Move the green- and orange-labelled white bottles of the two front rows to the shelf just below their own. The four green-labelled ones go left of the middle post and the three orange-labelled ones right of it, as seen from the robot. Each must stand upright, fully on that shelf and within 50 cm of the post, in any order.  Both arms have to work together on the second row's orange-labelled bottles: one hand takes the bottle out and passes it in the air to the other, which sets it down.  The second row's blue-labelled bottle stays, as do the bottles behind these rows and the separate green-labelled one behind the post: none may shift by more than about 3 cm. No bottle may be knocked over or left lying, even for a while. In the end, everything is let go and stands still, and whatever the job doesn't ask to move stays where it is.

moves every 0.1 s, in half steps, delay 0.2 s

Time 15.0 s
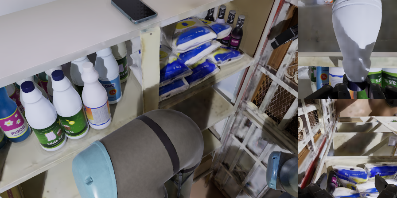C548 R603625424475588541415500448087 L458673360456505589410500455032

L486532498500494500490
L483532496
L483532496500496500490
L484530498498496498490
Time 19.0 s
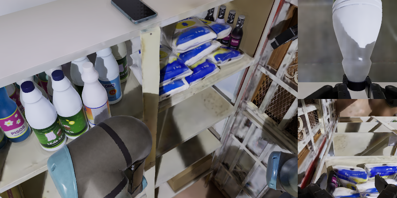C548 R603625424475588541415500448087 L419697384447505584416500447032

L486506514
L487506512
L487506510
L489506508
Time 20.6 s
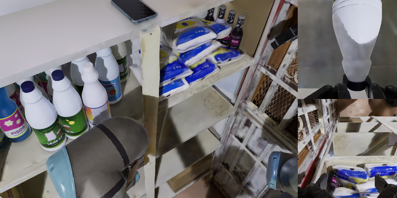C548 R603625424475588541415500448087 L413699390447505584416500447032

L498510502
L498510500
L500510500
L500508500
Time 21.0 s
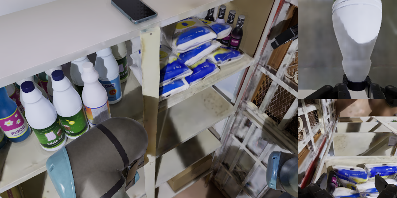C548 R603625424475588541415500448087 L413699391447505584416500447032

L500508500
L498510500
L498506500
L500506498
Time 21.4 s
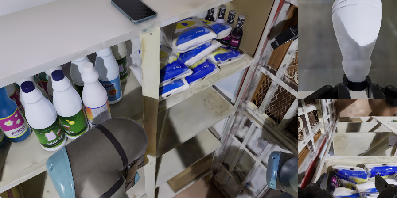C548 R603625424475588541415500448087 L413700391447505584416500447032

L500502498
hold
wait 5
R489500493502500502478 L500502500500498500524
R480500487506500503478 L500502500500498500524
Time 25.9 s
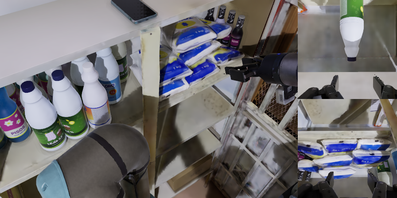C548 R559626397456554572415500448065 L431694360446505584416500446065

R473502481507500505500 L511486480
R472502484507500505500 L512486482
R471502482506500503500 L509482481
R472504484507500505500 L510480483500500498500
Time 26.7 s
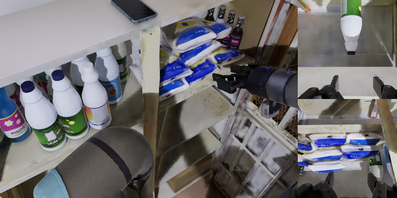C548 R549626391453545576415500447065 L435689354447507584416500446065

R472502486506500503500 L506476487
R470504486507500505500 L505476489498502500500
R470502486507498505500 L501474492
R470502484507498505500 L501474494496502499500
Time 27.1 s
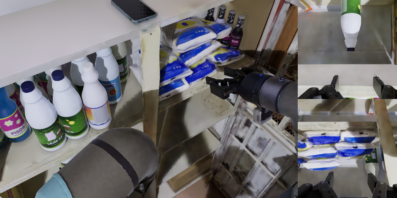C548 R544626389452540578415500447065 L436685351447508584415500447065

R470502486506498503500 L501476494
R470502488505498503500 L501474496
R468500490505498503500 L500472498498500498500
R468500490505498503500 L500472498
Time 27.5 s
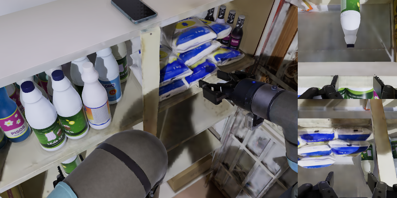C548 R538627386450536579416500446065 L436680350447510584415500447065

R466500490506498503500 L500472498
R466500490505498503500 L498474498498502498500
R466500488505498503500 L498472498
R468500488505498503500 L498472498
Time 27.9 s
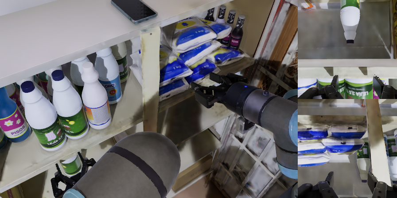C548 R532627385448532579417500445065 L436676350448512584415500447065

R470500490505498503500 L498474500498500500500
R469500492505496503500 L498474500
R467500494505496503500 L498472500
R467500494504496501500 L498472498498502498500
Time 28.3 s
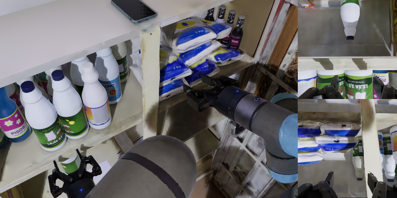C548 R527627383446529579417500444065 L435671350448514585415500448065

R467500494504496501500 L498472498
R467500492504496501500 L498470498
R465500493505496503500 L498472500
R465500493503496504500 L496470501
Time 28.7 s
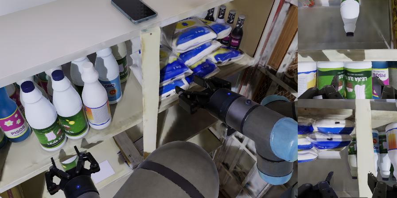C548 R522627382444527579419500442065 L435667350449515585414500449065

R467500494502496502500 L496472501498500498500
R469500494502496502500 L496472501
R467500494504496501500 L498472500
R467500496503496504500 L496472501
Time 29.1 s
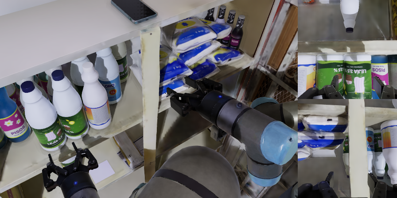C548 R516628381442524578420500440065 L434662350449516585414500449065

R465502497502494502500 L498472500
R465502495502494502500 L496472501500502500500
R465502495504496501500 L498472500
R465500495505496503500 L496470499
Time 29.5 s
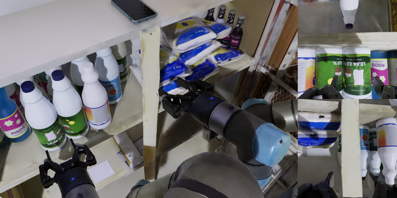C548 R509628380439522576422500437065 L434657350450516585414500449065

R469500496 L498472500
R467500494502496502500 L496472501498502500500
R467500494502496502500 L498472500
R465500495502494502500 L496470501
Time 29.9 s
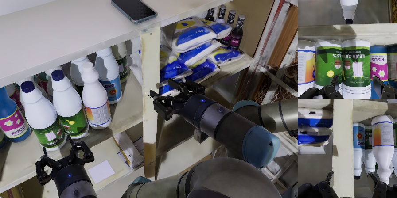C548 R504628379437520575423500436065 L433653350450517585414500449065

R467502494503494504500 L496470501
R465502493503496504500 L496472501
R465502495503496504500 L498472500
R465500495502496502500 L498472500
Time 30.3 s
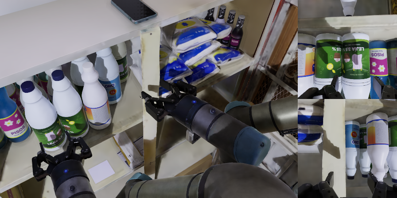C548 R498628379435518574425500434065 L433648350451517585413500450065

R469500496502496502500 L496472501
R469500494504496501500 L496472501
R467500494504496501500 L496472501
R465502495502494502500 L496470501500502500500
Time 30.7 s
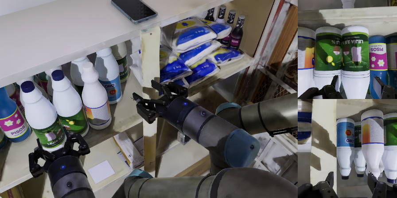C548 R492629378433515572427500432065 L432643350451517585413500450065

R465502495503496504500 L496472501
R467502494503494504500 L496470501
R465500495 L498472500
R467500494502496502500 L496472501
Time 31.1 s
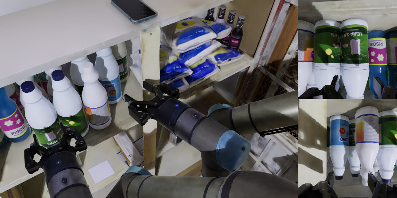C548 R486629377431513571429500430065 L431638350452518586413500451065

R469502496502496502500 L498476500
R479502497 L498482500
R481500496 L498482500
R482500498502498502500 L498482500
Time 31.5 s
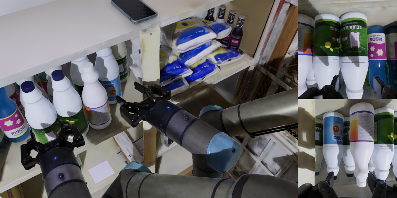C548 R480629376428511569431500428065 L431634350452518586413500451065

R480502499 L498480500
R481502496 L498484500
R482500498500498502500 L498484500
R483500496 L498486500500502500500
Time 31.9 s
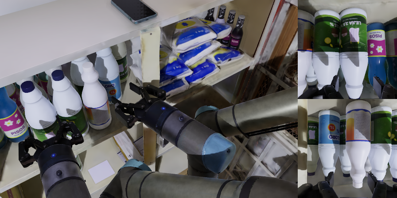C548 R477629376428510568431500427065 L430632350452518586413500451065

R486500498 L500486500
R488500498502498500500 L498488500
R488502498 L500490500
R488500498 L498490500
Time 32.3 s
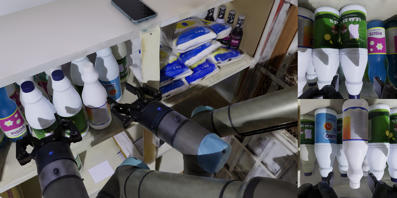C548 R475629375427509568432500427065 L430630350452518586413500452065

R490500499 L500490500
R492500497500498502500 L498490500
R492502497 L500492500
R492500497 L500492500
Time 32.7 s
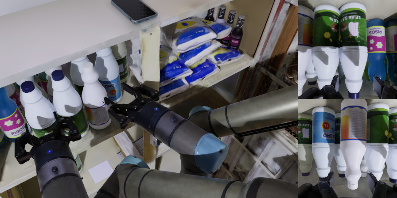C548 R473629375426509567433500426065 L430628351452518586413500451065

R494502499 L500492500
R494500499 L500492500
R494502499 L500492500
R494500499 L500492500
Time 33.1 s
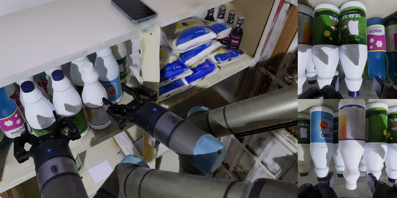C548 R472629375426508567433500426065 L430628351452518586413500451065

R494502499502498500500 L500492500
R494500499 L500494500
R492500499 L500494500
R494500501 L498494500
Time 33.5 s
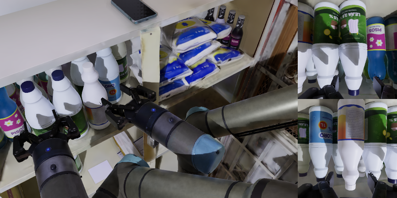C548 R471629375426508566433500425065 L430627351452518586413500451065

R494502499 L500492500
R496500499 L500494500
R496500499 L500494500
hold
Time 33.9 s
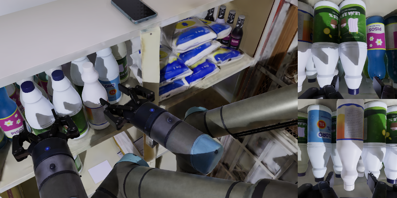C548 R470629375425508566434500425065 L430626351452518586413500451065

hold
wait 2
R491502507 L495498511
R482502517 L489498522
R475502524500500502500 L484500530
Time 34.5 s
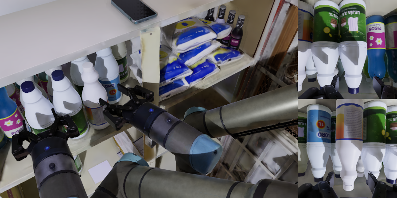C548 R470629375425508566434500425065 L430626351452518586413500452065

R475502526 L484500530
R477502523 L486500530
R477502525 L486500530
R477502525 L484502530
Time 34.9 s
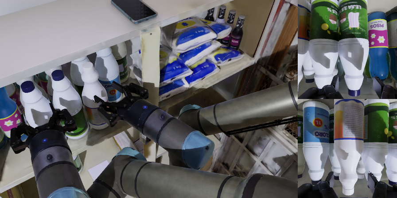C548 R465630379425507566434500425065 L427625356452518586413500452065

R479502521 L485500526
R479502521 L485500524
R479502521 L487500524
R479500523 L485502526
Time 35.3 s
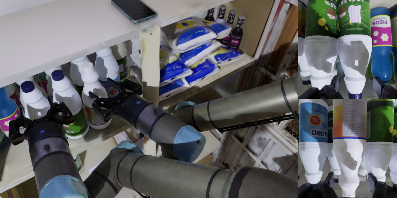C548 R461630382425507566434500425065 L424625361452517586413500452065

R482500519 L487502526
R484500518 L487502522
R484500516 L489502520
R486500516 L490502517
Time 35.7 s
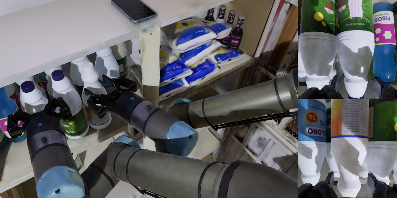C548 R458630385425507566434500425065 L422625365452517586413500452065

R488500514 L492502517
R490502514 L492502515
R489500512 L492502513
R489500512 L493502511
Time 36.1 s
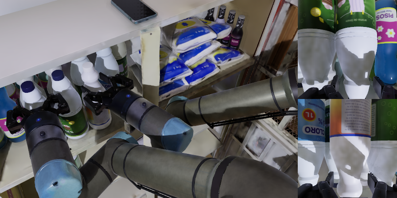C548 R455630388425507566434500425065 L421625368452517586413500452065

R491500509 L493502511
R493502509 L495502511
R495502507 L495502509
R497500506500500500460 L497504505500502500460
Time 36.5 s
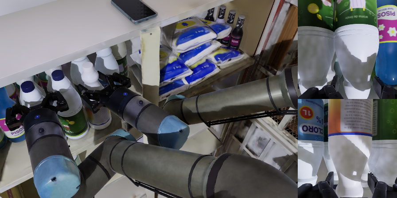C548 R453630389425507566434500425065 L420625370452517586413500452065

R499500504500500500460 L498502502500502500460
R501500504500500500460 L500502500500502500460
R500500502500500500460 L500500502500500500460
R500500502500500500460 L500500502500500500460
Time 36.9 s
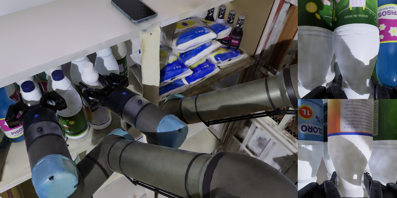C548 R453630389425507566434500425043 L419625371453517587412500452048

R500500502500500500460 L500500500500500500460
R500500502500500500460
hold
hold
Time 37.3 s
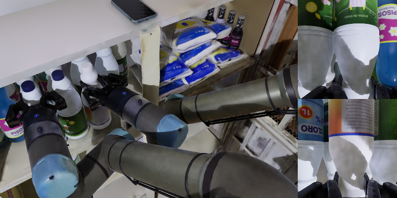C548 R453630390425507566434500425043 L419625371453517587412500452048

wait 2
R500488500 L500488500
R500476500 L500476500
R500472500 L500474500
R502476500 L500480500
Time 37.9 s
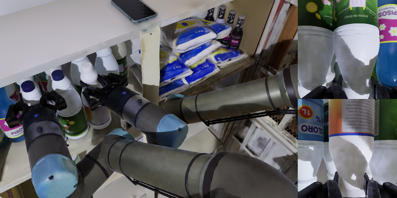C548 R453630390425508566434500425043 L419625371453518587412500452048

R502486500 L500490500
R502490500 L500492500
R502490498 L500492500
R502490498 L502492500
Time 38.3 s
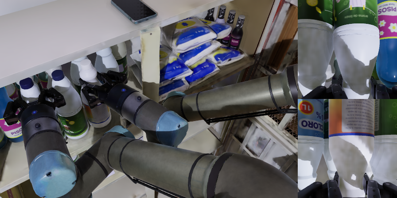C548 R453628390425508566434500425043 L419623371453518586412500452048

R502490498 L502492500
R502492500 L500496500
R500494500
hold
hold
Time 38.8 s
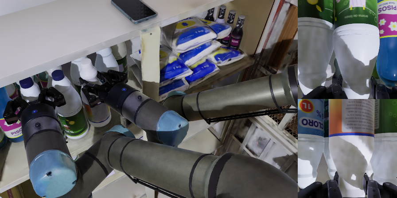C548 R453627390425507566434500425043 L419622371453517587412500452048

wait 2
R511500492 L505500489
R520500487 L509500481
R530500482 L512500472
R530500484 L512500472
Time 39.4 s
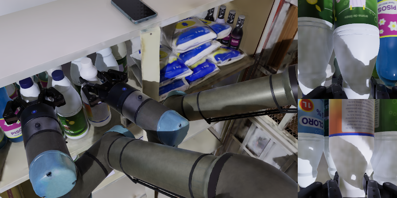C548 R455627389425507566434500425043 L420622369453517587412500452048

R530500484 L512500470
R530500484 L514500472
R528500482 L514500472
R528500482 L513500474
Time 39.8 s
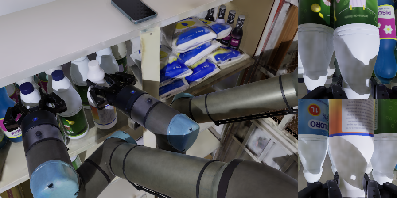C548 R459626387425507566434500425043 L421622365453517587412500452048

R528500482 L512500472
R528500484 L512500472
R530502484 L512500472
R530502484 L512502472
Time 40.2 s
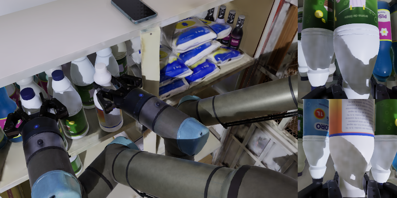C548 R465626383425507566434500425043 L424622360453517587412500452048

R530502482 L512502472
R528500482 L514502472
R530502482 L515500474
R528502484 L513502474
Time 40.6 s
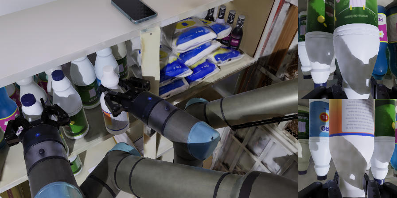C548 R469626381425507566434500425043 L425622355453517587412500452048

R528504484 L513502474
R528504484 L512504472
R530506484 L512504472
R530504486 L512504472
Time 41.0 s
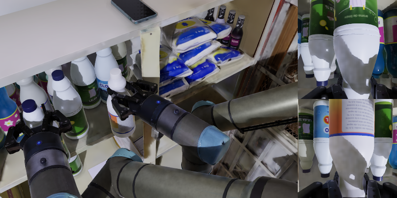C548 R475626378425507566434500425043 L428621350453517587412500452048

R531506488 L511508474
R531508488 L513510474
R529512490 L511514474
R529514492500504500490 L509516477
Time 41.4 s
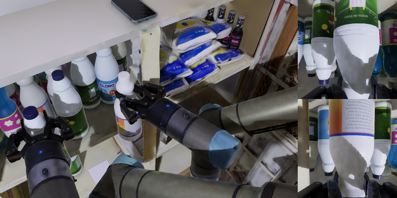C548 R480627376425507566434500425043 L429622346453517587412500452048

R530516496 L507520479
R530516498 L506522481
R529520502498504500490 L504528485
R527520506 L503528490500498498490
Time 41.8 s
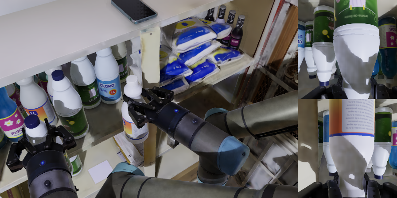C548 R485629374426507567433500426043 L430625342453517587412500452048

R525522507500506500490 L503532492
R523526509500506498490 L501530494
R522524513500506500490 L499532496
R520528513500506498490 L498532498
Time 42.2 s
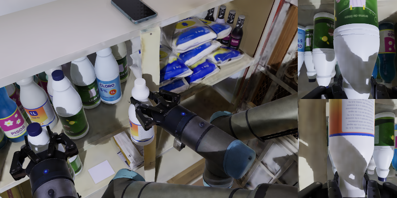C548 R490632375429507570430500428043 L431630340452517586413500451048

R520528515500506500490 L498534498
R520530515500506498490 L498532498
R520530515500506500490 L498532498500498500490
R520528515500506498490 L498532498
